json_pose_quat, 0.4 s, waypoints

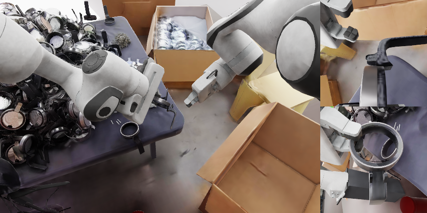R 491 -115 143, -52 72 -46, 49 -19 -85, 45. L 495 -1 154, 30 -48 -82, -78 37 -50, 19. Camera 32 -32 696, 62 2 -78, 2 -100 -1
{"right": {"position": [0.491, -0.115, 0.143], "rotation": [0.514, -0.766, -0.378, 0.085], "gripper": 0.045}, "left": {"position": [0.495, -0.001, 0.154], "rotation": [0.009, -0.474, 0.829, -0.296], "gripper": 0.019}}

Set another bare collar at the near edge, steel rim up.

{"right": {"rotation": [0.513, -0.766, -0.378, 0.084]}, "left": {"position": [0.485, -0.003, 0.152], "rotation": [0.004, -0.422, 0.847, -0.323], "gripper": 0.013}}
